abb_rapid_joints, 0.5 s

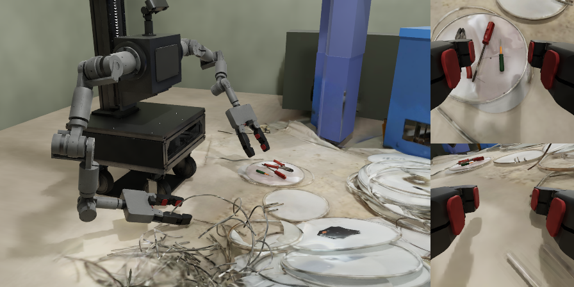R joints 102 -53 -36 44 -105 -79 2, 260 -230 42, 67 67 -32, 64 -74 -19, 106. L joints -93 -19 162 -123 22 36 -76, 467 360 146, 55 -28 -79, -49 -87 -3, 106. Camera 941 -1677 952, -32 88 -34, 94 34 0
T_ROB_R: MoveAbsJ [102.0,-52.8,-35.9,44.3,-104.9,-79.5,1.8], vmax, fine, tool0;
T_ROB_R: g_MoveTo 106.0;
T_ROB_L: MoveAbsJ [-93.1,-19.1,162.4,-123.4,22.0,35.7,-76.1], vmax, fine, tool0;
T_ROB_L: g_MoveTo 106.0;

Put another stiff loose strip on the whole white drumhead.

T_ROB_R: MoveAbsJ [101.5,-54.2,-36.4,39.5,-105.2,-81.8,3.4], vmax, fine, tool0;
T_ROB_R: g_MoveTo 105.6;
T_ROB_L: MoveAbsJ [-94.7,-19.6,165.3,-123.5,24.7,37.0,-78.4], vmax, fine, tool0;
